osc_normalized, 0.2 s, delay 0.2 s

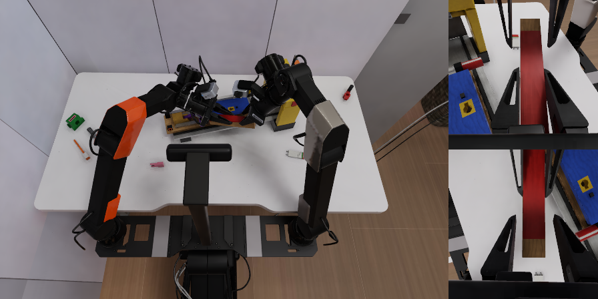R 299 -116 189, 7 52 -85, 96 -26 -8, 42. L 307 -74 170, -28 -92 -29, -96 26 10, 26. Camera -178 -37 896, 46 -2 -89, -1 -100 2

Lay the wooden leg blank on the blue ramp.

[0.000, 0.002, -0.008, -0.002, 0.004, 0.001, 0.13, 0.000, 0.000, 0.000, 0.000, 0.000, 0.000, 1.00]
